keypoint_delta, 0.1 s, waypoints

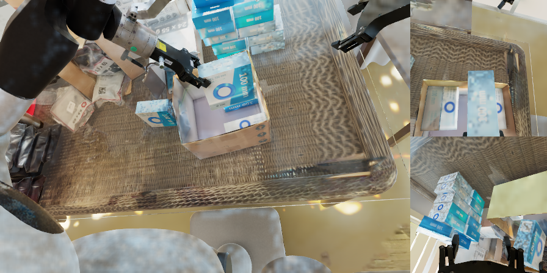R 179 400 366, -45 77 46, -49 22 -84, 69. L -131 429 338, 56 83 -4, 18 -17 -97, 45. Camera 718, -26 89 37, 96 28 0

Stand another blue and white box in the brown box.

R501500500499500500499500500 L499520499494506542511491454
